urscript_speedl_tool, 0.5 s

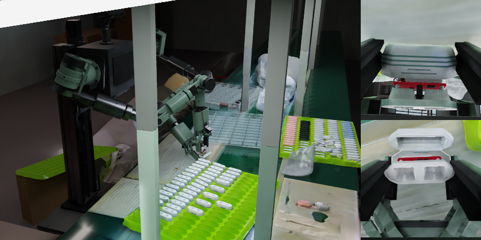R 107 788 1769, 6 100 -2, -58 2 -81, 54. L 106 834 1769, 65 62 -45, 57 0 82, 62. Camera 846, 0 34 94, 100 0 0

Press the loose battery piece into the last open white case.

speedl(in_tool([-0.012, -0.001, -0.023, -0.02, -0.53, 0.08]), a=5) # right
rq_move(86) # right
speedl(in_tool([0.000, 0.000, 0.000, 0.00, 0.00, 0.00]), a=5) # left
rq_move(57) # left
